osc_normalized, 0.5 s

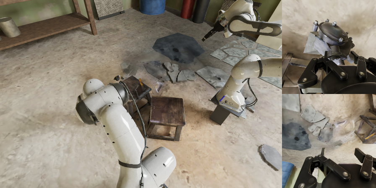R 350 -533 642, 48 0 -88, -1 100 -1, 89. L 699 338 214, 25 -5 -97, 89 40 21, 73. Camera -89 596 1214, 48 -47 -74, -69 -72 0

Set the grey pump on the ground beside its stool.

[0.000, 0.000, 0.000, 0.000, 0.000, 0.000, -1.00, 0.005, 0.001, -0.365, -0.001, 0.009, -0.049, 0.27]
